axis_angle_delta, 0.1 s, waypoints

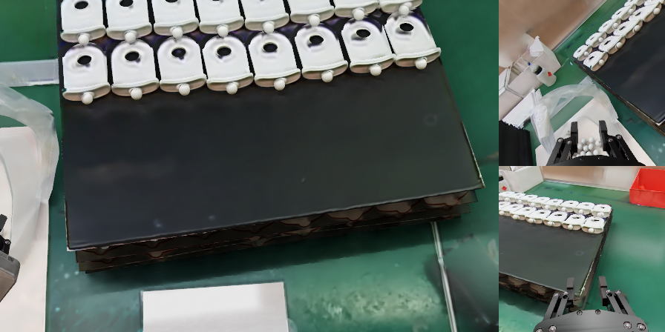R 413 -294 172, 87 38 -32, 40 -91 0, 31. L 422 287 175, 92 -21 -34, -37 -76 -54, 27. Camera 118 40 905, 42 -5 -91, -11 -99 0

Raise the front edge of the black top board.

right position: -1.8 1.4 -3.5; rotation: 0.36 -0.66 0.66 4.6
left position: -2.6 -2.8 -2.0; rotation: 0.75 -0.51 -0.42 15.2; gripper: 2.6
